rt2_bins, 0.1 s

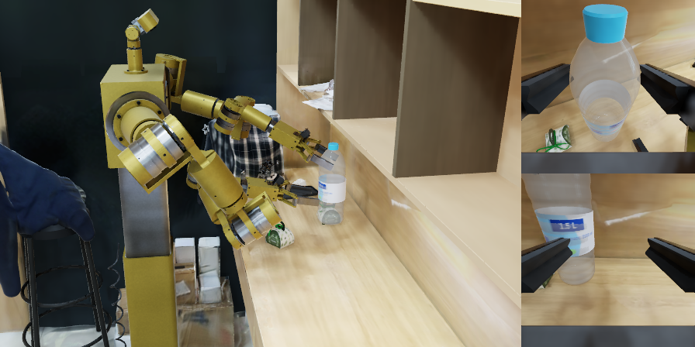R 480 -155 187, 98 -2 -19, -1 -100 4, 91. L 553 -87 270, 82 -37 -44, -40 -91 1, 83. Camera 81 -1767 868, 13 93 -34, 99 -14 0

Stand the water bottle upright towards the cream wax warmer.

0 125 140 132 131 124 138 0 128 128 128 128 128 128 140
